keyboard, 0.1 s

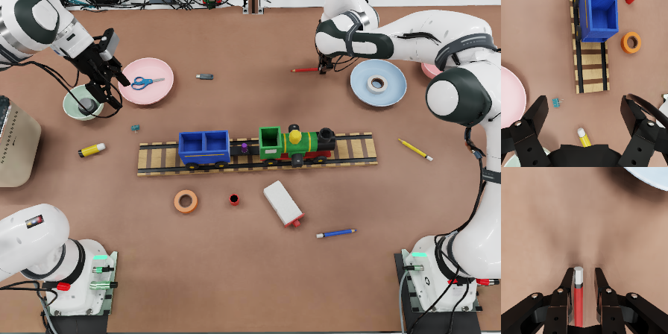R 255 1016 783, 1 100 -2, 8 -2 -100, 26. L -361 790 518, 37 89 -25, -2 -26 -97, 87. Camera 1035, -1 93 36, 100 1 0

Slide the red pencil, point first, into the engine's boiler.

R> f1 L> x1
